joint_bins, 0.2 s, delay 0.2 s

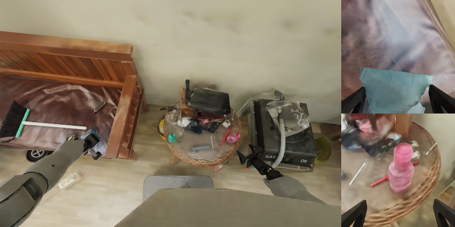R joints 16 -40 34 61 -35 30 11, 325 -370 130, 78 36 -50, 42 -91 0, 82. L joints 11 44 -57 -42 -70 -13 9, 371 546 62, 28 6 -96, -68 72 -15, 76. Torso joints -217. Base. Head 0 68. Camera 159 60 1115, 37 0 -93, 0 -100 0

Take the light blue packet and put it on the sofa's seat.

128 128 128 128 128 128 128 231 132 121 126 143 125 128 121 173 128 128 128 128 128 128
